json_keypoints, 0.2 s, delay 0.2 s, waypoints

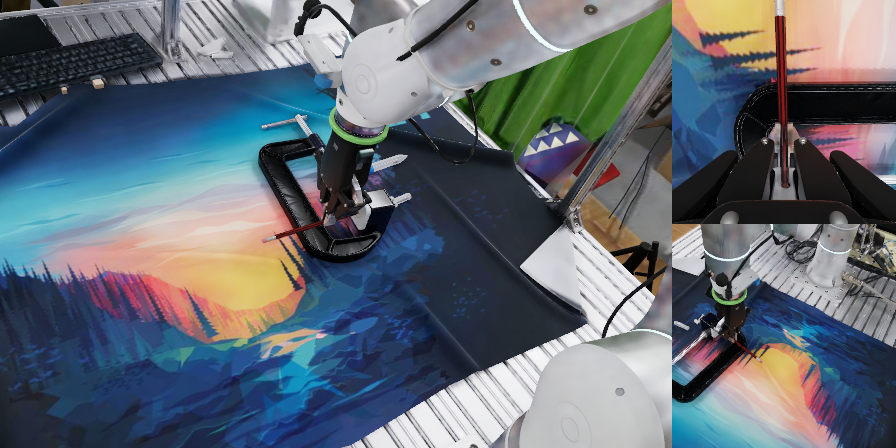R 506 -99 65, 0 0 -100, 99 -12 0, 4. Camera -19 437 815, 48 -51 -71, -53 -82 22
{"arm": {"points": [506.0, -99.0, 185.0, 493.8, -97.6, 65.0, 517.8, -100.5, 65.0]}}

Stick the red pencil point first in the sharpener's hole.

{"arm": {"points": [503.9, -120.6, 184.5, 494.0, -119.4, 64.5, 513.8, -122.1, 64.5]}}
